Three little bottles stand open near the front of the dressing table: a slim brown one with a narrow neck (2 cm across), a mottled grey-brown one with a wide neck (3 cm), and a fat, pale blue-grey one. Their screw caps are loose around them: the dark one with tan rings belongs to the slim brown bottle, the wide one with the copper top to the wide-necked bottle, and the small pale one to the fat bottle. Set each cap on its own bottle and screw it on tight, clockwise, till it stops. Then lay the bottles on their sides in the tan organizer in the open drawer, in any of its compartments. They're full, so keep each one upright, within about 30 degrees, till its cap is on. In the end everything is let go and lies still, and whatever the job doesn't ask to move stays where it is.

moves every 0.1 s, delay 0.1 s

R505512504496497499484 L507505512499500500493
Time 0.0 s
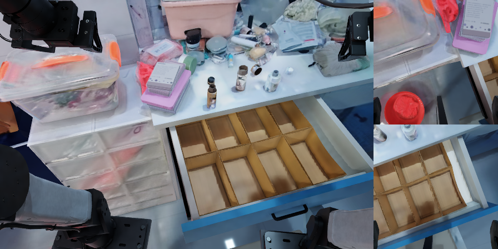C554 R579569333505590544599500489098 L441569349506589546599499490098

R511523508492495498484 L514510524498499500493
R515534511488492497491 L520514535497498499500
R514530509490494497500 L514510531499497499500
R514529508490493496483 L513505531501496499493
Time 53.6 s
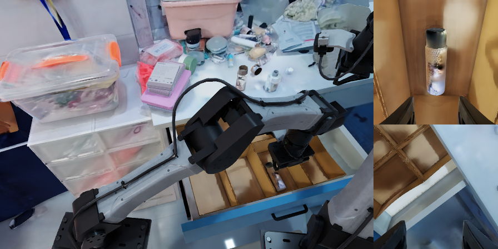C554 R593607363493598521539483591050 L562660324499600495596502527039

R493518525502510510500 L488452517502493497500
R493519526501510510496 L482455522502490497500
R492518527502511511500 L477459524502489498500
R492520532502512512500 L474459526502487498500
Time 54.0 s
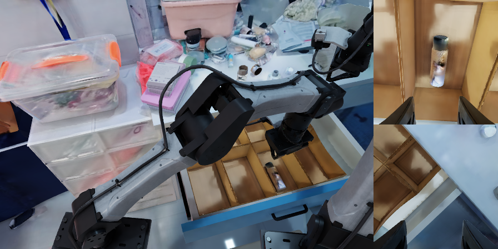C554 R593610370488596524550484585048 L558649329501600496594501534039

R491520525501510511500 L481462522502490498500
R491520526501510511500 L481460523503489497500
R491520528502511511500 L480459523503489497500
R491520532503512512500 L476456525503487497500
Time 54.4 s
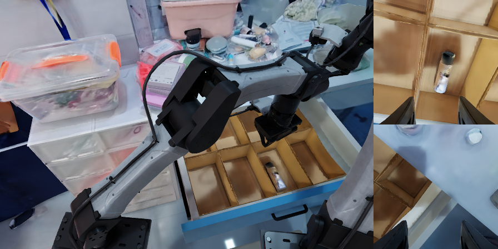C554 R593614377484595528559487579047 L552643336501600496589501545039

R491519526502509510500 L480460522503490497500
R491520527501510511500 L476461521503489497500
R491520529502511511500 L473462519503488498500
R492522533503512512500 L469459519502486498500
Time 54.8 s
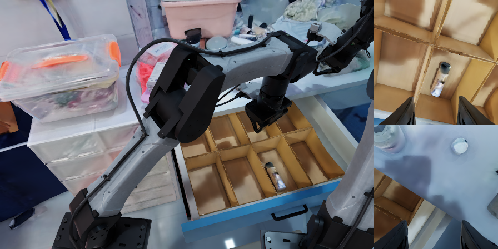C554 R593617384481593532568489572047 L546635343502600497584499555039

R491521526501509511500 L475463517503489497500
R491521527501510511500 L472463516503488497500
R491520529502511511500 L468465513503488498500
R491521532503512512500 L464464514503486498500
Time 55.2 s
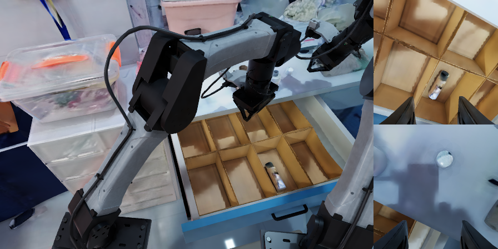C554 R592621391478591536576493564047 L538629349503600498576499565039

R491520526502509511500 L471467512503488498500
R492517518501506508500 L470466513504488497505
R492512511500503506500 L468467512503487498505
R493509508501501504500 L463465513503486498500
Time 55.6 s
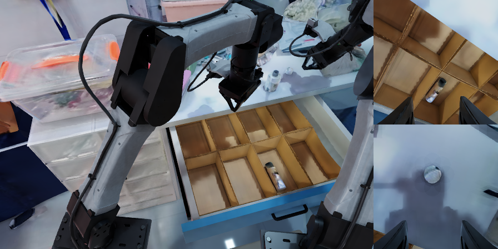C554 R592624396476588540582497557047 L529622354504600500567498574042

R493509507501500504500 L470468512504488497500
R492511506500499504500 L467469509504488498500
R492512505500499504500 L465470505503487498500
R492512504499499504500 L460469506503485498500
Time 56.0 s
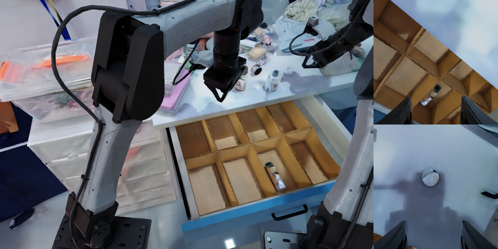C554 R592623397475588541583497556047 L519616358504600502557496582043

R492512504499499503500 L467472505503487498500
R493512504499499503500 L465472503504487498500
R493512504499500503500 L464474499504486498500
R493512504499500503500 L458473497503484498500
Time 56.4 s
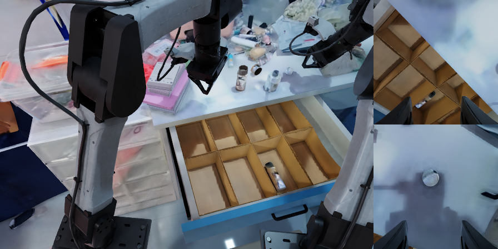C554 R592623397475588541583497556047 L508611360504600503545495589043

R493512504499499503500 L467475501504487498500
R493512504499499503500 L466475501505487498500
R493512504499499503500 L464478497504487498500
R493512504499499503500 L458477495504484498500
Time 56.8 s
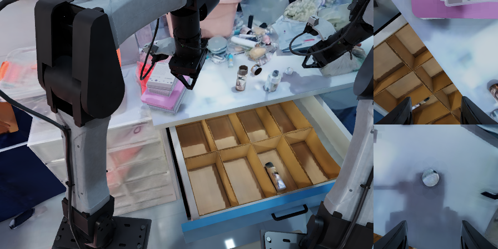C554 R592623397475588541583497556047 L498606361505600505532494594043

R493512504499499503500 L467478498504487498500
R493512504499499503500 L468479495505487498505
R493512503499499503500 L466483490504486498505
R495508503 L462485487504484499500
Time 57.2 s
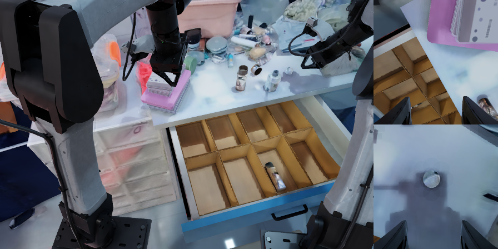C554 R591625398474588540582498557047 L487603360504600507518493598047

R497503502 L457483489505481498500
R499500502 L460484488506482498500
R500499502 L464487487506483498500
L475489491505488499500
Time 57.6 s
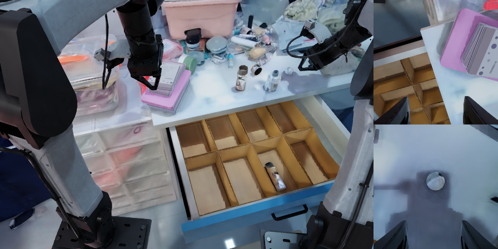C554 R590627398473588540582500557047 L474600356503600508500492600048

L480490494505490499500
L482492495505491499500
L481493493505491499500
L482491493505492499500
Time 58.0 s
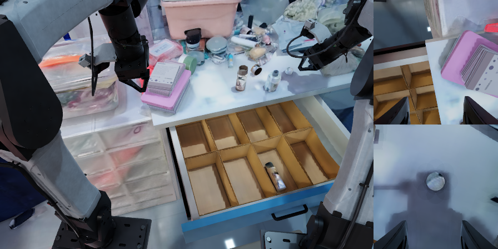C554 R590627398473588540582500557047 L467599354503600509489491599048

L486490495505494499500
L488492496505495499500
L489493495504495499500
L489493495504495499500
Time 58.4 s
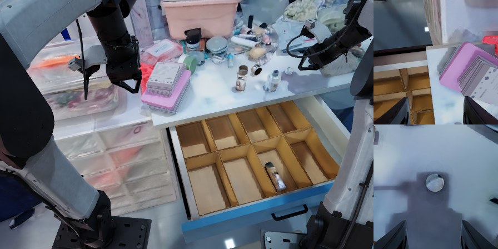C554 R590626398472587540582500557047 L463598352502599510483490598048

L489492496505495499500
L491493496504496499500
L494494497504497499500
L496494498504498499500
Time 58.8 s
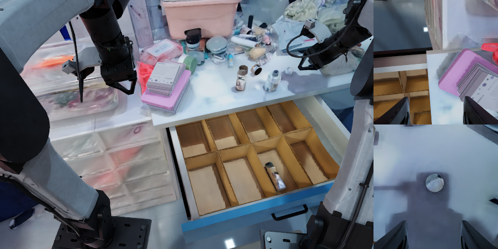C554 R590626398472587540582500557047 L460598351502599511479490597048

L497494498504499500500
L498494498504499500500
L498493499504499499500
L498493499504499499500
L498493499504499499500
L498493498504499499500
L498493499504499499500
L498495499504499500500
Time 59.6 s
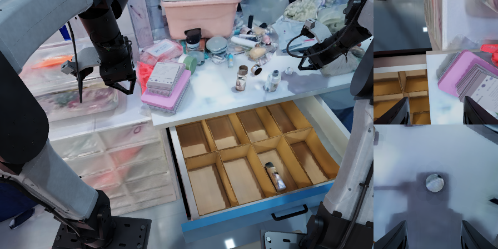C554 R590626398472587540582500557047 L460598351502599512478489597048

L499497499
L499497499
L499496499
L499496499
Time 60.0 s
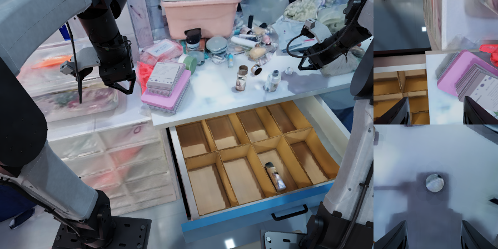C554 R590626398472587540582500557047 L460598351502599512478488597048

L499496500
L499496500
L499496499
L499496499
L499496500
L499496500
L499496499
L499497499
L499497499
L499496500
L499496500
L499496500
R495510508501500500500 L499496500
R491518514 L499496500
R488523517502499501500 L499496500
R487522517 L499497499
R491514514 L499498499
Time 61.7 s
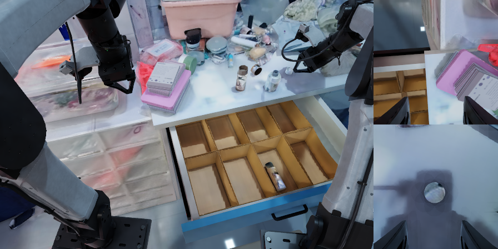C554 R588632401472587540582500558047 L460597351502599514478487597048

R494508512
R496505511503500500500
R496505509
R496506508
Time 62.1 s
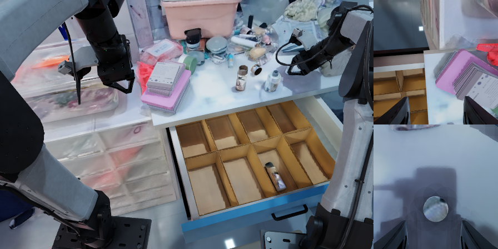C554 R586636404471587541582500558047 L460596351502599515478486596048

R495507507
R495507507
R495507507
R496504506
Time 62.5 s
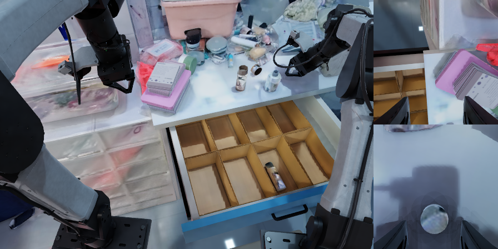C554 R585639406471587541582500558047 L460596351502599515478486596048

R498502504
R499500503
R499499502
R499499502
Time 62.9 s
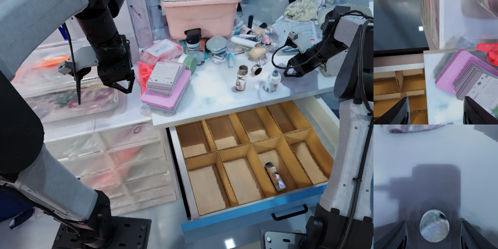C554 R584640406471586541581500558047 L459596351502599515478486596048

R499499502
hold
hold
R499499501
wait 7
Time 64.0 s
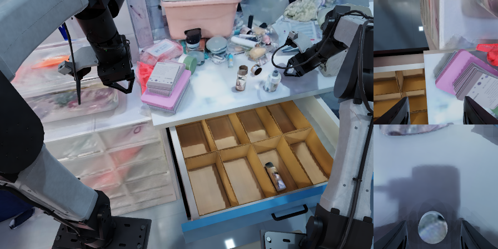C554 R584640407471586542582499558047 L459596351502599515478486596048

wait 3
R500500499500501500466
R500500499500501500466
R500500499500500500482
R500500499500500500491
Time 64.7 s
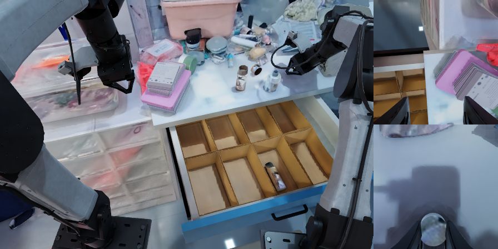C554 R584640407471586542582499558022 L459596351502599515478486596048

R500500499500500500491
R500500499500500500491
R501478492
R502456486
R494438476
R487421470
R489432477
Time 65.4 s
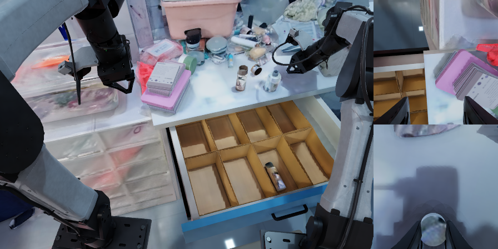C554 R583634403470587540582501558022 L459596351502599515478486596048

R481443471502501499490
R472459461
R472479458497501500490
R479483471
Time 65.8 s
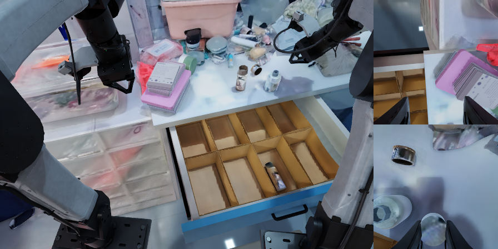C554 R576618394469586540581502558022 L459596351502599515478486596048

R491487484503502498490
R497493489503503497490
R499494492503503497490
R499491493503502497490
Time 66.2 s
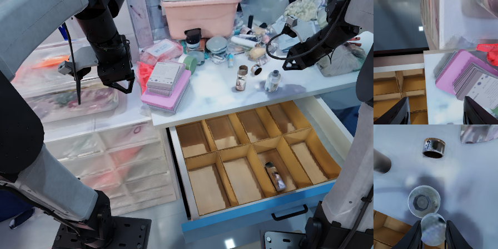C554 R570618387468587539581504558022 L459596351502599515478486596048

R499488495504502497490
R500487495505502496490
R499488494504502496490
R499488494504501496490
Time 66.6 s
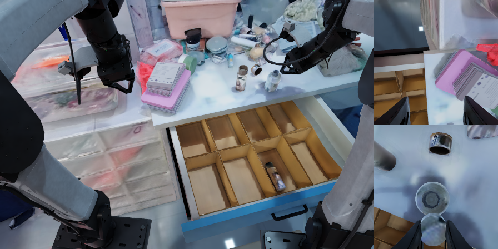C554 R568619384469587539582504557022 L459596351502599515478486596048

R501487497504501497490
R503488498503501497490
R505487500503502497490
R505487500503502497490
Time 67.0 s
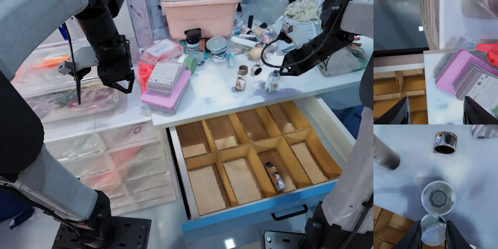C554 R567620383469586540582503557022 L459596351502599515478486596048

R504488499503501497490
R504488499503501497490
R504488499503501497490
R504488499503501497490
R504488498503501497490
R504488498502501497490
R504488498502501497490
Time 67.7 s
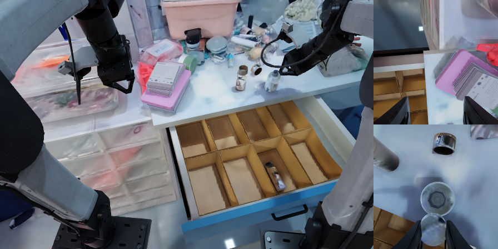C554 R567619384469586540582503557022 L459596351502599515478486596048

R504488498502501497490
R504488498502501497490
R504487498503501497490
R504488498502501497490
R504488498502501497490
R504487498502501497490
R504487498502501497490
R504488498502501497490
R504487498503501497490
R504487498502501497490
R504488498502501497490
R504487498502501497490
R504488498502501497490
R504487498503501497490
R500487505503501495490
R496486510503501494490
R494485514504501493490
R495485516504502493490
R500489514503503494490
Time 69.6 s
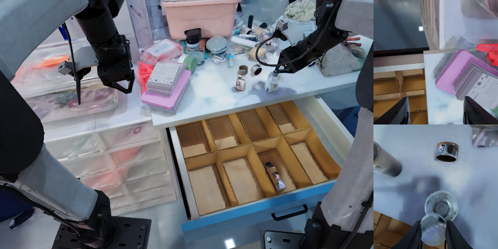C554 R564618386471586541581500558022 L459596351502599515478486596048

R505497510502503495490
R507503507501503496490
R507508505501502497490
R507510504500502497490
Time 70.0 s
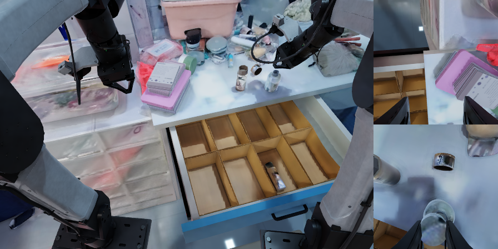C554 R563616388473586543582497557022 L459596351502599515478486596048

R506511503500502497490
R506511501499502497490
R506509500499502497490
R505507500499501497490
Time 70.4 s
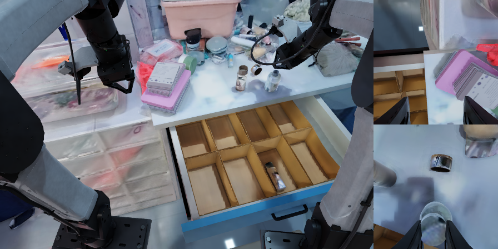C554 R563617389474586544582496557022 L459596351502599515478486596048

R505507499
R505507499
R505507499499501498490
R505506499499501498490
R505506499499501498490
R505506499499501498490
R505506499499501498490
R505506499498501498490
R505506499498501498490
R505506499498501498490
R504505499
